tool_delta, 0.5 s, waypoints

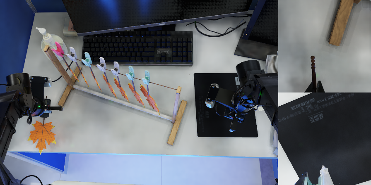R 241 897 293, -13 99 4, 37 1 93, 16. L -383 907 320, -2 96 27, 100 5 -8, 2. Camera 987, -6 92 38, 100 6 0

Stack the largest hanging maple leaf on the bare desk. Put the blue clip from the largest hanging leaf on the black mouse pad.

R473498531500488500484 L525453533511483496498
